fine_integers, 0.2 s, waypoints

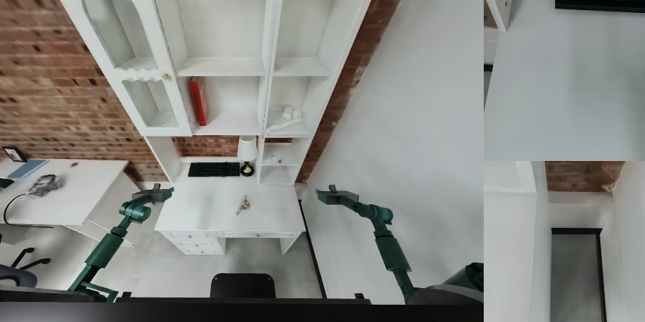R 543 -473 290, 73 -1 -69, 1 -100 2, 80. L 553 456 288, 73 -2 -68, 2 -100 5, 80. Base. Camera 59 0 1061, 68 1 -73, 1 -100 0
54332,-47340,29018,28717,224,12331,7998,55256,45647,28778,28509,636,12337,8000,0,0,0

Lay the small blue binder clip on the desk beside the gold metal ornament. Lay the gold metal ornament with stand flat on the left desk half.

54337,-47336,29033,28728,216,12343,7998,55255,45644,28778,28515,631,12328,8000,957,-234,-2
